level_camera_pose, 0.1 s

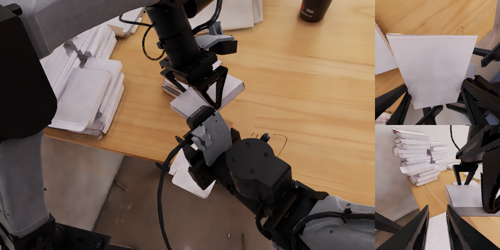R -44 445 212, -64 29 71, 74 -2 68, 34. L -16 443 297, 27 90 -33, 61 -43 -67, 86. Camera 558, -9 88 46, 100 10 0
R489611303436529571574498568034 L496611324527590467561457433086

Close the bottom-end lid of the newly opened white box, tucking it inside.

R489611301436529572574498567033 L496611324527590467561457433083
